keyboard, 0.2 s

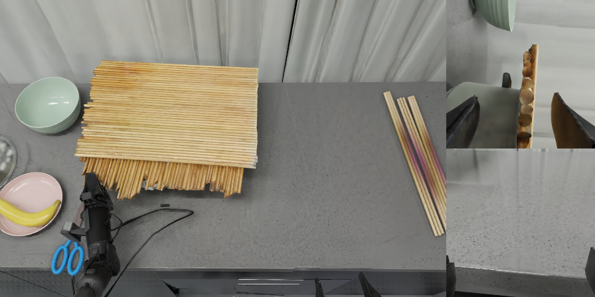R 254 955 171, -11 27 96, 99 1 11, 100. L -348 879 396, -25 5 97, -1 -100 5, 60. Camera 1011, -2 87 49, 100 3 0

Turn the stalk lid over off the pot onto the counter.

L> w7 e1
